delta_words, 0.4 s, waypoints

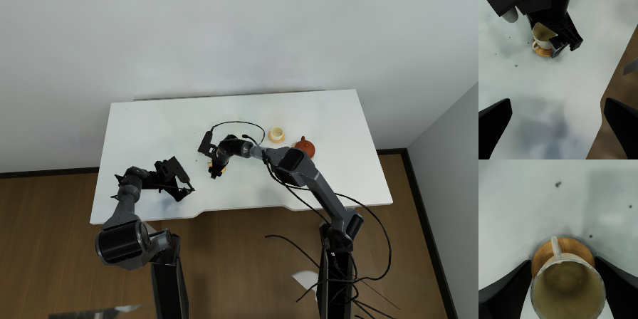R -103 1059 514, -27 96 10, 32 -1 95, 72. L -214 936 395, 46 82 34, 57 2 -82, 100. Camera 1072, -1 89 46, 100 1 0

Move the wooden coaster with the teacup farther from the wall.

R left 5 near 2 tipleft 1 open 28 L tipaway 0
